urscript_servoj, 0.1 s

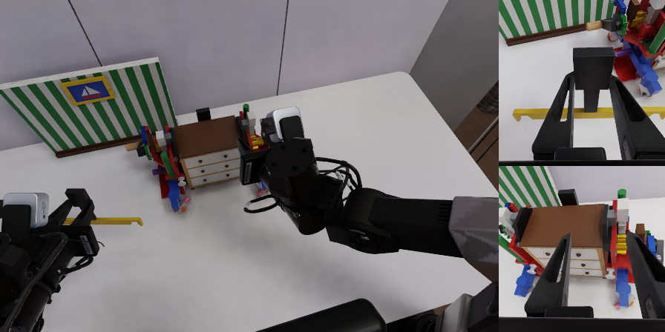R joints 48 100 -63 -17 -36 23, 378 -67 212, 94 16 -30, 11 -98 -19, 45. L joints -18 75 -36 -20 3 0, 340 234 186, 89 -24 -39, -26 -97 0, 28. Camera 58 25 663, 51 -13 -85, -26 -97 0
servoj([0.8387, 1.7522, -1.1011, -0.2971, -0.6308, 0.4076]) # right
rq_move(133) # right
servoj([-0.3192, 1.3141, -0.6230, -0.3538, 0.0482, 0.0077]) # left
rq_move(180) # left

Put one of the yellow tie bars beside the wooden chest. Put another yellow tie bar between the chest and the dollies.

servoj([0.7831, 1.6917, -0.9690, -0.3640, -0.5566, 0.5584]) # right
rq_move(132) # right
rq_move(255) # left
